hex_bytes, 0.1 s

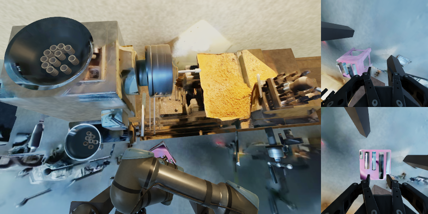R -26 1211 -117, 0 100 -5, -85 -3 -53, 54. L -176 1224 -442, 2 95 31, -85 18 -49, 54. Camera 1646, -1 96 27, 100 1 0

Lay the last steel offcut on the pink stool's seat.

done
